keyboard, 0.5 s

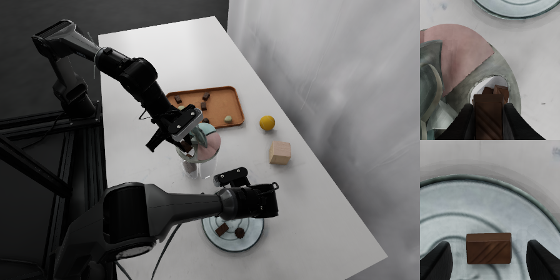R 77 643 217, -13 95 29, 93 2 36, 53. L -70 511 338, 37 91 -18, -65 12 -75, 19. Camera 681, 0 82 57, 100 0 0

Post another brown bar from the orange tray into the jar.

R> f5 L> a1 f2 w1 i1 x12
